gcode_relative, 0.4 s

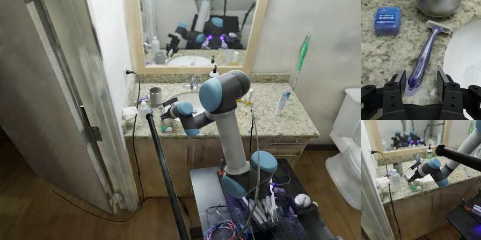R 522 401 21, 63 32 -71, 46 -89 1, 39. Camera -574 487 1015, 72 -12 -69, -16 -99 1

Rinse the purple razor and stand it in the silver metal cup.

G91 G1 X-0.3 Y-3.5 Z0.1 A0.0 B0.0 C0.0 S38.7
